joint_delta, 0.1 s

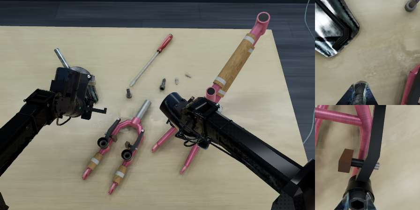R joints 39 101 85 -69 21 67, 309 -131 109, 26 -23 -94, -49 -87 8, 19. L joints -13 95 74 -40 -1 0, 404 217 111, 45 -9 -89, -20 -98 -1, 12. Camera -11 -6 849, 50 0 -86, 0 -100 0

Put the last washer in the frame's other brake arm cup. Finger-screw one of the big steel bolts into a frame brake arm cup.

R500503501496494502481 L500500500500500500488
